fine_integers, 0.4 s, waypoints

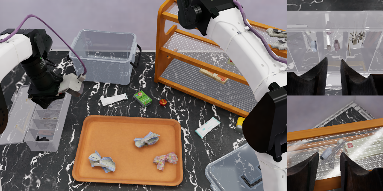R 534 -215 307, 71 -63 -30, -67 -75 -1, 31. L 420 304 69, -1 -14 -99, -100 2 1, 18. Camera -115 -3 734, 65 0 -76, 1 -100 0
53388,-21486,30697,20951,-8071,15429,3136,42024,30402,6921,21269,-21610,1443,1774

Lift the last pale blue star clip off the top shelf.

53417,-21476,30186,21111,-7774,15036,2940,42524,30411,10052,21251,-21565,1375,1744
